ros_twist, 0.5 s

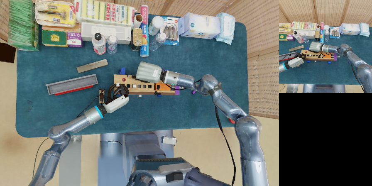R 448 88 156, -36 23 -90, 26 96 14, 0, tips -13 101 103, -34 106 135, -40 78 98, -55 78 85, -68 79 71. L 421 197 205, 87 -2 -50, -2 -100 0, 13, tips -7 100 111, 11 112 144, 17 79 86, 33 80 75, 51 81 70. Camera 352 246 948, 4 -20 -98, -1 -98 20

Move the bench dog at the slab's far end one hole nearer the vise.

right_twist: {linear: {x: 0.000, y: 0.000, z: 0.000}, angular: {x: -0.01, y: 0.00, z: 0.00}}
right_gripper: {position: 0.000}
right_thumb: {thumb_x: 0.000, thumb_y: 0.000, thumb_z: 0.000}
right_index: {index_x: 0.000, index_y: 0.000, index_z: 0.000}
right_middle: {middle_x: 0.000, middle_y: 0.000, middle_z: 0.000}
right_ring: {ring_x: 0.000, ring_y: 0.000, ring_z: 0.000}
right_little: {little_x: 0.000, little_y: 0.000, little_z: 0.000}
left_twist: {linear: {x: 0.000, y: -0.038, z: 0.028}, angular: {x: 0.00, y: 0.00, z: 0.00}}
left_gripper: {position: 0.000}
left_thumb: {thumb_x: 0.000, thumb_y: 0.000, thumb_z: 0.000}
left_index: {index_x: 0.000, index_y: 0.000, index_z: 0.000}
left_middle: {middle_x: 0.000, middle_y: 0.000, middle_z: 0.000}
left_ring: {ring_x: 0.000, ring_y: 0.000, ring_z: 0.000}
left_little: {little_x: 0.000, little_y: 0.000, little_z: 0.000}
